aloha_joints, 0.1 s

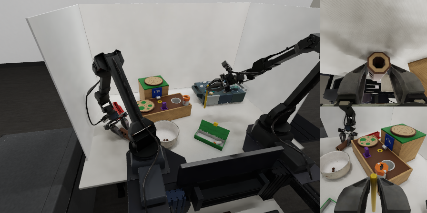R joints 3 -10 55 86 55 -129, 289 -101 233, 31 84 -44, 94 -35 1, 11. L joints 27 34 23 -10 67 -9, 248 388 26, -41 -39 -82, 68 -73 1, 40. Camera -402 323 664, 79 -17 -59, -21 -98 0
[0.472, 0.595, 0.401, -0.178, 1.166, -0.162, 0.58, 0.044, -0.180, 0.959, 1.503, 0.956, -2.254, 0.16]

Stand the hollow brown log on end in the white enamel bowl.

[0.466, 0.569, 0.401, -0.175, 1.181, -0.166, 0.00, 0.044, -0.180, 0.959, 1.503, 0.956, -2.254, 0.00]
